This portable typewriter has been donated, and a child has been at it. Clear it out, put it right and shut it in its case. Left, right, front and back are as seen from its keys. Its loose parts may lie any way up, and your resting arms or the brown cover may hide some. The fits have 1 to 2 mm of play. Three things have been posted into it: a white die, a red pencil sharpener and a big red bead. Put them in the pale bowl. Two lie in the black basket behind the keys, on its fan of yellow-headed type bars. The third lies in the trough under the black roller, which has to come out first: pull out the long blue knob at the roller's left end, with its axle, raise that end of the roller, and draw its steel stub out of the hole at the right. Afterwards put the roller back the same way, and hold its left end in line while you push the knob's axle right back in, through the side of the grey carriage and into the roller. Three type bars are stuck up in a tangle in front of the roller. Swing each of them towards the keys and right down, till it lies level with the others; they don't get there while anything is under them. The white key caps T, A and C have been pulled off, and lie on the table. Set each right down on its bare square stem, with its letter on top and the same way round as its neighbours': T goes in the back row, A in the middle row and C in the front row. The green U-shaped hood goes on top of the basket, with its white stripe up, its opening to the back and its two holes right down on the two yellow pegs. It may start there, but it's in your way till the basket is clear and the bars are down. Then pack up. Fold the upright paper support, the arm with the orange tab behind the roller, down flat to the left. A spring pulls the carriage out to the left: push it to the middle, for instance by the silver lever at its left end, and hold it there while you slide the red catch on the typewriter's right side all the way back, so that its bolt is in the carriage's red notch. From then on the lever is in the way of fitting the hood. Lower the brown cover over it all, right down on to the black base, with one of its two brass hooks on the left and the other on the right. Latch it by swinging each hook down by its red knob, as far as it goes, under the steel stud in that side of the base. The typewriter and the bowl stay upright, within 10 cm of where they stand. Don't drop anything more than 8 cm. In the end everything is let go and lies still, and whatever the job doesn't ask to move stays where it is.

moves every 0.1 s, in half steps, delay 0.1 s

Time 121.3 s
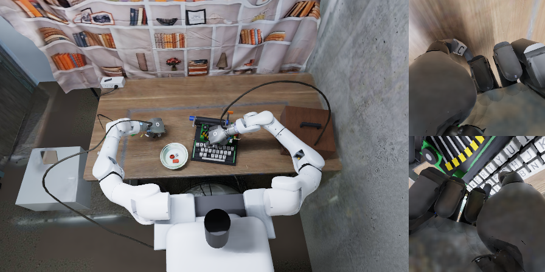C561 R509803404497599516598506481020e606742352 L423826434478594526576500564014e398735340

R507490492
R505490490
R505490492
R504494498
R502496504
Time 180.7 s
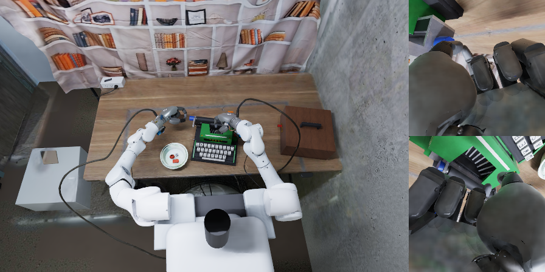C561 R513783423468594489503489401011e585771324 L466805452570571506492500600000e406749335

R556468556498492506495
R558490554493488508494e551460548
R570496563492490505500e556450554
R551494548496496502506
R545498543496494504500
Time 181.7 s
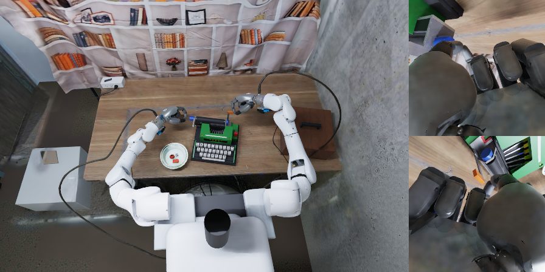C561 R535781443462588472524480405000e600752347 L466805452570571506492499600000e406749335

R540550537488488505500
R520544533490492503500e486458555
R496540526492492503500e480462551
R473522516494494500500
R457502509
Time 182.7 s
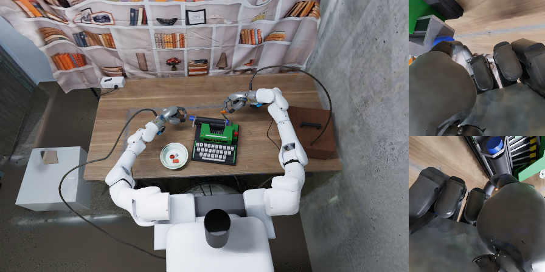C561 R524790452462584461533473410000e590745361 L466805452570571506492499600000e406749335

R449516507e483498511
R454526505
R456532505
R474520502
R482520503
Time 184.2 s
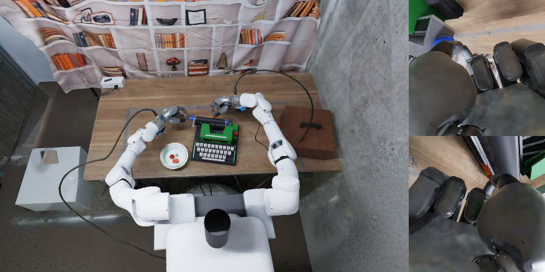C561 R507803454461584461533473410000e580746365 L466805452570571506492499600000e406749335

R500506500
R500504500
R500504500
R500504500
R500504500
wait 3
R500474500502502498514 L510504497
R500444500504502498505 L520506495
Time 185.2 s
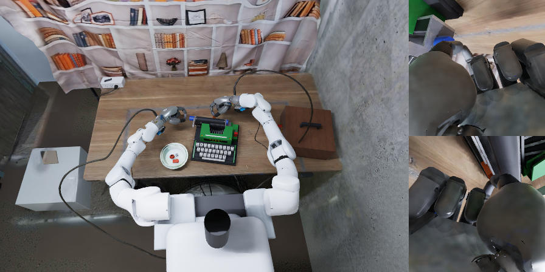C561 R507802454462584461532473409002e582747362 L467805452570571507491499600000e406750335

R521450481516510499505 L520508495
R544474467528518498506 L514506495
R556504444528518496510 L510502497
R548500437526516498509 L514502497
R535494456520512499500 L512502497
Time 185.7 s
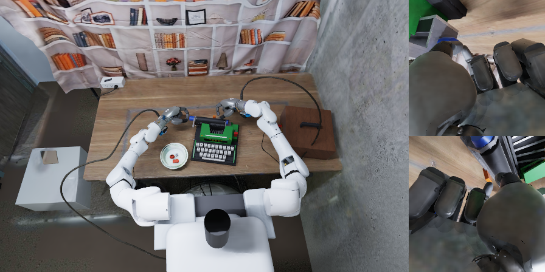C561 R518797446461591484519491402013e596756345 L470806452571571507491499600000e407750335

R539496459518512497506 L516502495
R549494455522516494505 L521504493
R543498461518514495500 L519502493
R537498456518514495500 L522502494
R549498457521516493500 L529502492
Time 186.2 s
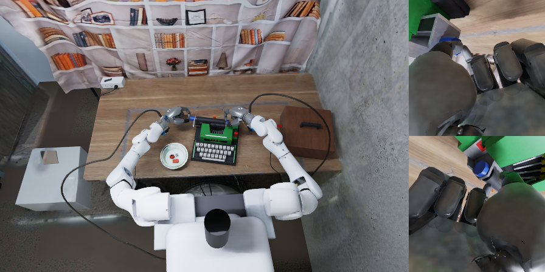C561 R528796438465594505507508401018e606760323 L473806452570571507491499600000e407751334

R539500461516512495500 L527502492
R534502466514512495500 L527502492
R532500470514514495500 L525502492
R530502472512512495500 L525502492
R524502476510510495500 L523502492
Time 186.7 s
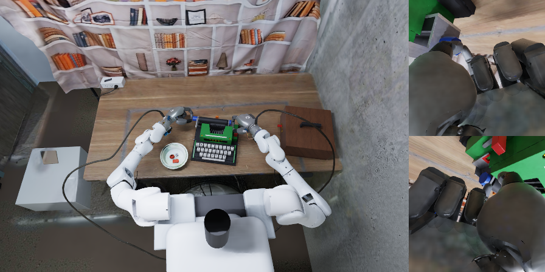C561 R537797429471593522496522402018e610761307 L476806451570571507491499600000e407751334

R515500487506506496500e498504470 L519502491
R507506490506506498500 L519502491
R508508497508508497500 L519502491
R507514492508508497500 L521502491
R501514490506506498500 L521502491
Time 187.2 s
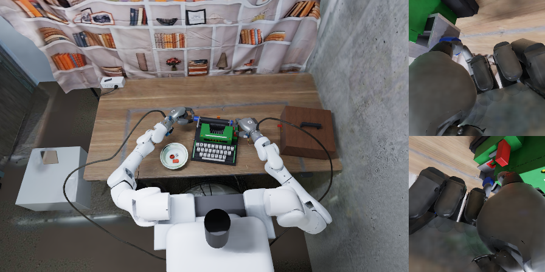C561 R540799428477592531490529405018e609762300 L478806451570571507490499600000e407752334

R501514490506506498500 L521502491
R503512492508506497500 L521502491
R500510494504504498500 L519502493
R498508494 L515502493
L513502493
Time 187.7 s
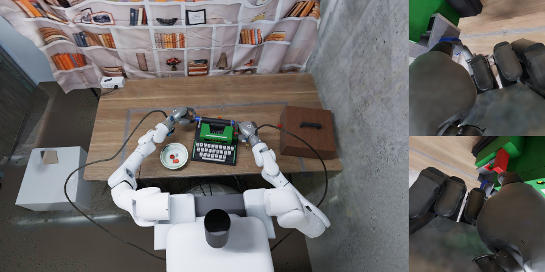C561 R540801426480591536487534407018e607763296 L480806451570571507491499600000e408752334

L511502493
L511502493
L511502493
L508502495
L506502496
L504502496
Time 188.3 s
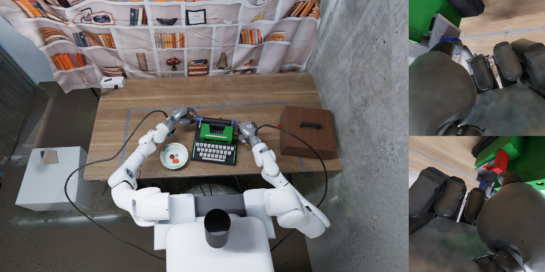C561 R541802426480591536487534407018e607763296 L481806450570571507491499600000e408752334

L502502496
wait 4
R502506502
R502512502 L502502500
R500516500
R498518498 L502500500
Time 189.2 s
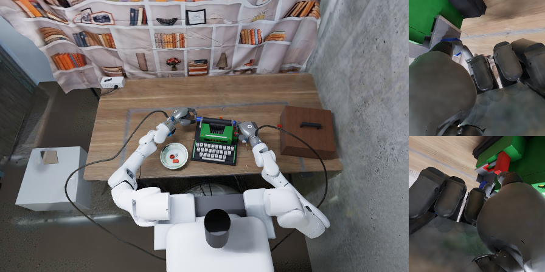C561 R541803426480591536487534407018e607763296 L482806450570571506492499600000e408752334

R498516500 L502500500
R498514500
R496512500 L504500500
R498514500 L504500500
R498516500 L504500500
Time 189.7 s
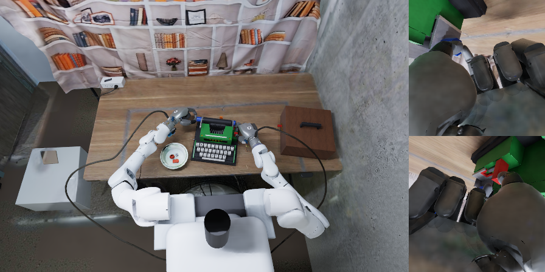C561 R541806426480591536487534407018e606764296 L482806450570571506492499600000e408753334

R498518500 L504500500
R496512500
R498506504
R499502512
R499502510
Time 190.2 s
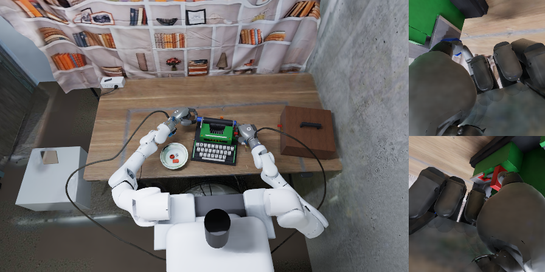C561 R541809427480591536487534407018e606764297 L483806450570571506492499600000e408753334

R499502510
R499502512
R499500510
R499500508
R499500510
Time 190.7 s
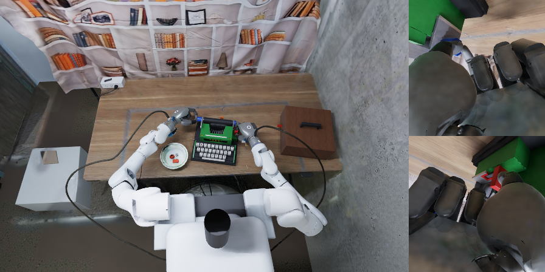C561 R542809430480591536487534407018e605765299 L483806450570571506492499600000e408753334

R499500510
R500500500
R500500500
hold
hold
hold
R500500502
R500500504
R500500506
R500500500
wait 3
R500498498 L496500500
R500496496 L492500501
R500480496 L484500503
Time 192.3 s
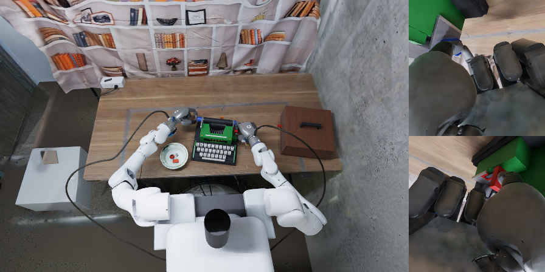C561 R541809430480591536487534407018e606764299 L482806450571571506492499600000e408752333

R500466498 L478498504
R524454500498500500500 L469486508
R546452497496500502500 L459476513
R542464501 L465478514
R548478501498500500506 L470476500502500500514
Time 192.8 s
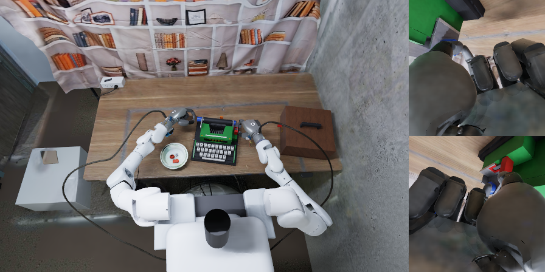C561 R548800430479592534486532406018e610760298 L478805449570571505493500600000e406751333

R558488496494498502506 L471476484502502500507
R580484499494500500500 L463476479502502500500
R556490502 L475484488
R556492500496502500500 L467488478502504500509
R563492494494500504500 L457488461502508500509
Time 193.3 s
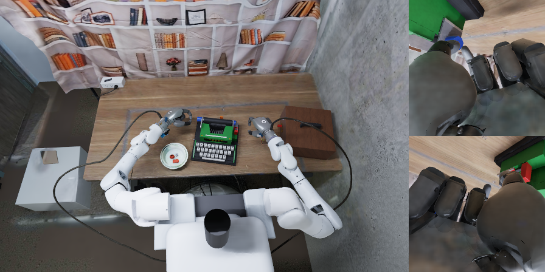C561 R559797428476593529487526404023e616755295 L474801443571570502498500600007e401748329

R582486500494502502500 L443492454500508502500
R560490502 L460492475
R556490500496500498500 L464492475502504500500
R563490494494498502500 L459488461502508498500
R582486500494502502500 L445494454502508500500
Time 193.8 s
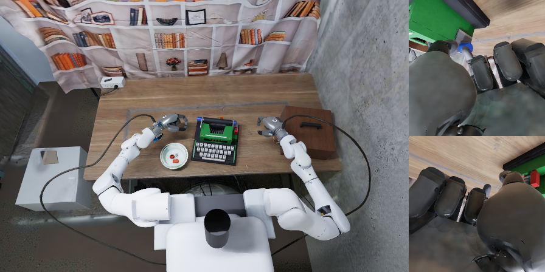C561 R574795427474593524487521403023e620749293 L466800431571570495506500600010e396745324

R558492502 L458496475
R556492500496502500505 L460494475500504502500
R563490494494498502505 L456488463500506500500
R582486498492500499500 L445492456502506502500
R558490502e504496504 L460496475
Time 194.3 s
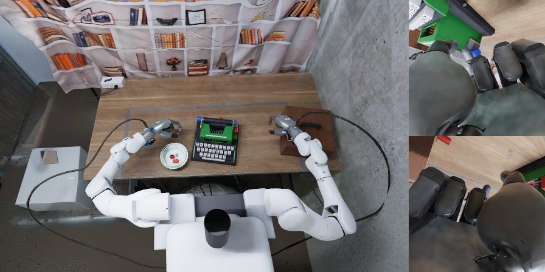C561 R590792427472594519487516402027e623745293 L457800420570570490514500599010e392742320

R554490502496502500500e502498504 L478496498
R560488498496500504500 L489492507
R582482500494502502500 L489492509
R558488502 L489492509
R554488502496502500500 L489492509
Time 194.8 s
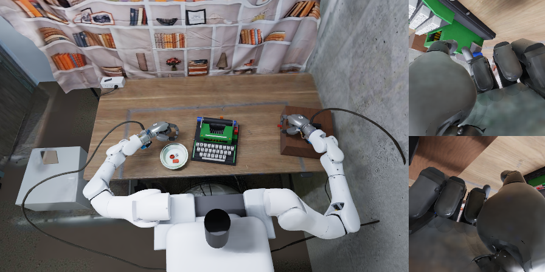C561 R604790426472595515485512402027e625742295 L455800418570571490514500599010e391740318

R560488496494500504500 L491494507
R580486499494502502500 L496496506
R556490502 L498498504
R554490500496502502500
R560488496494500504500
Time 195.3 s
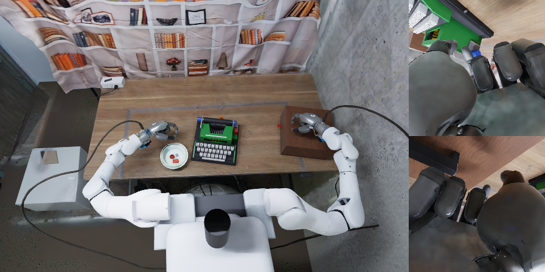C561 R617787425469594511486507401027e628738300 L454799419570571491513500599010e390740318

R574488499494502502500
R552494500
R542498497496500502500
R536498496
R538496499496500500500
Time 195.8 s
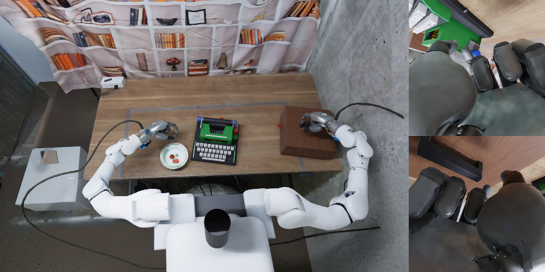C561 R630785425468594508485503401027e629734306 L454799419570571491513500599010e390740318

R528498498
R522498498496500502500e499502518
R518498497e497504516
R516496501
R514496501
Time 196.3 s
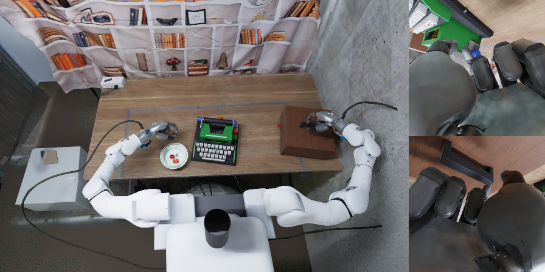C561 R636784425467594506485501401027e630732311 L454799419570571491513500599010e390740318

R514498499
R514498499498500500500
R508500499
hold
hold
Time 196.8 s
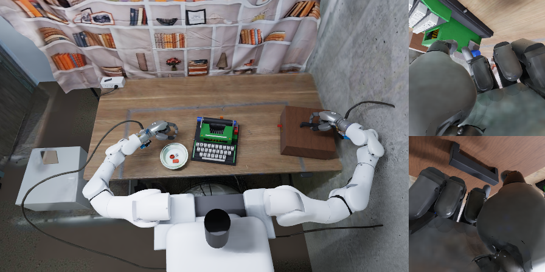C561 R638783425467594505485500401027e629731315 L454799419570571491513500599010e390740318

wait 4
R513512519
R523524538
R522530536498500500500
R514530529
R507528517
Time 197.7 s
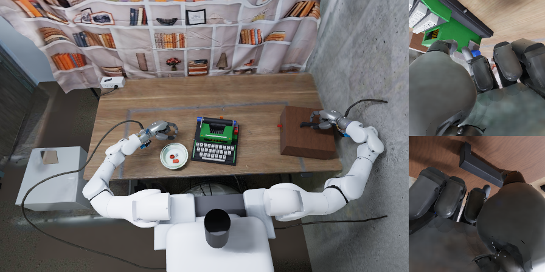C561 R642789430468595504486499401027e627731325 L454799419570571491513500599010e390740318

R501528508
R500520502
R498514502
R500506502500500500471
R498504500500500502471
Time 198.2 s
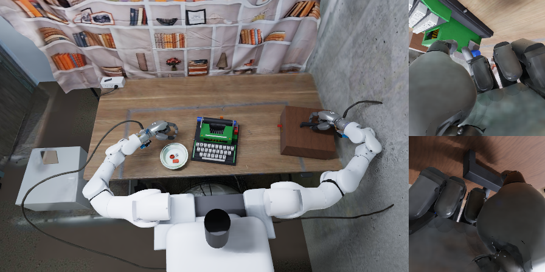C561 R642793431467594504486499401014e625732330 L454799419570571491513500599010e390740318

R498502500500500502488
R498502500500500500488
R498502500500500500488
R498488500
R500472500
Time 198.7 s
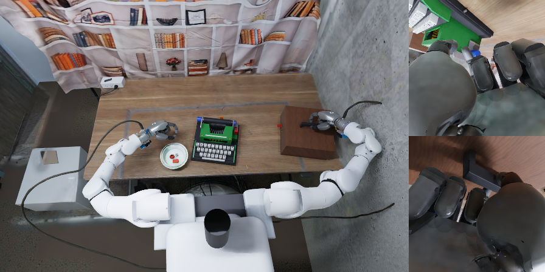C561 R642793431466594504485499401014e626732330 L454799419570571491513500599010e390740318

R502460502
R502450506
R499462508
R500480506
R500490504
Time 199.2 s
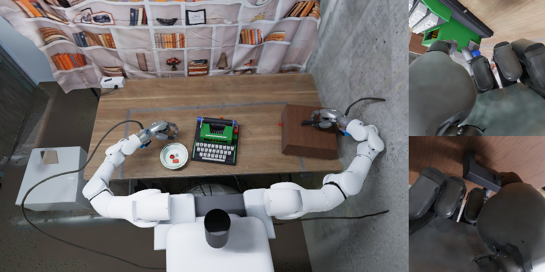C561 R642787430467594503486498401014e627731327 L454799419570571491513500599010e390740318

R502488506
R502486506
R502488506
R500494504
hold
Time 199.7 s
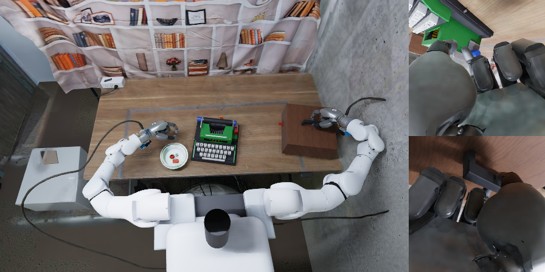C561 R642786431467594504486499401014e627731326 L454799419570571491513500599010e390740318

hold
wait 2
R474490498
R444478496
R435480489
R433482487
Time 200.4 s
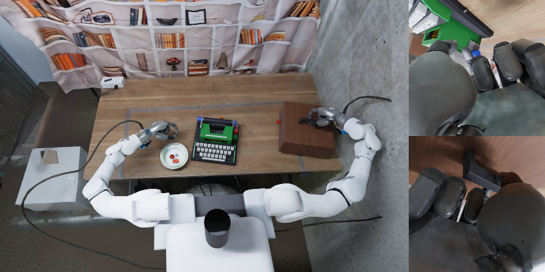C561 R634783431466594504485499401014e629731318 L454799419570571491513500599010e390740318

R432478491
R434476493e497520462
R434476493e494524468
R432472495
R436470496
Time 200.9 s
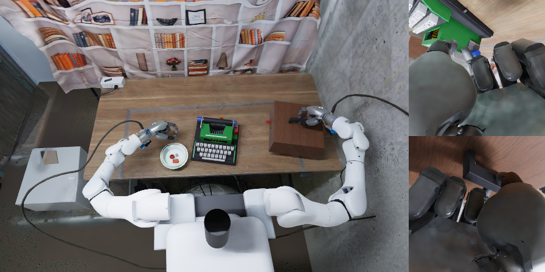C561 R619777430466594504485499401014e629734308 L454799419570571491513500599010e390740318

R438476494
R434478493
R436478494
R436476494
R434478493
